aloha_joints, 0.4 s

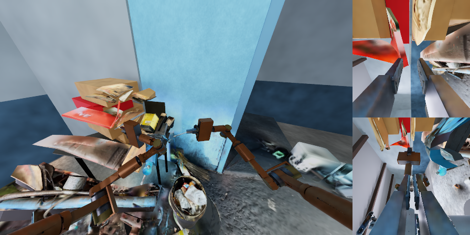R joints 145 -73 -101 -63 119 79 17, 617 -103 348, -13 99 1, 0 1 -100, 4. L joints 35 105 -53 -75 73 121 24, 634 316 363, 53 85 -5, -3 -3 -100, 19. Base. Camera 109 -2 739, 87 -4 -49, -4 -100 0
[0.613, 1.838, -0.924, -1.315, 1.266, 2.108, 0.423, 0.23, 2.527, -1.267, -1.754, -1.107, 2.082, 1.376, 0.305, 0.04, 0.000, 0.000, 0.000]

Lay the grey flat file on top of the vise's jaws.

[0.602, 1.773, -0.866, -1.311, 1.187, 2.134, 0.390, 0.21, 2.527, -1.267, -1.754, -1.107, 2.082, 1.376, 0.305, 0.00, 0.000, 0.000, 0.000]
